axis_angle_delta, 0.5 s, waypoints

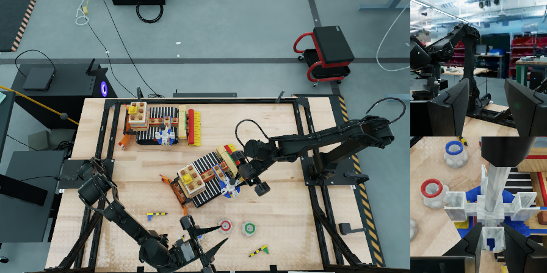R -71 -105 130, -36 60 -72, 86 51 -1, 16. L -254 -31 280, 42 -88 22, -90 -43 -1, 33. Camera -304 19 1016, 43 -1 -90, -1 -100 0

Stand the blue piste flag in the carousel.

right position: 0.0 -0.1 -0.1; rotation: -0.91 -0.37 -0.17 0.3; gripper: 3.4
left position: 0.0 0.0 0.0; rotation: -0.68 0.72 -0.12 0.7; gripper: 3.4
